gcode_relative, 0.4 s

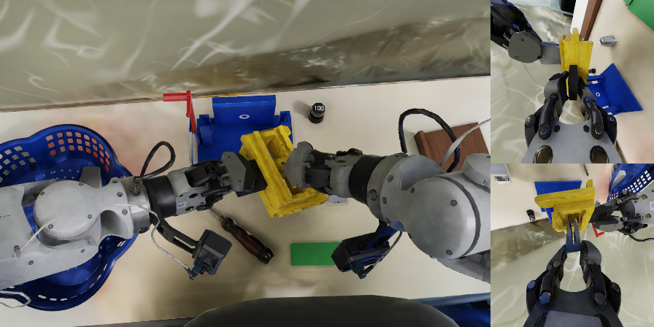R 376 -58 272, 41 49 -77, -27 87 41, 24. L 369 29 220, 32 -90 -31, -27 22 -94, 15. Camera 189 27 908, 28 0 -96, 0 -100 0

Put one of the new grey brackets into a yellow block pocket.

T1 G91 G1 X-5.1 Y4.8 Z-18.0 A0.0 B-0.1 C0.0 S0.0
T2 G91 G1 X0.0 Y0.0 Z0.0 A0.0 B0.0 C0.0 S0.0
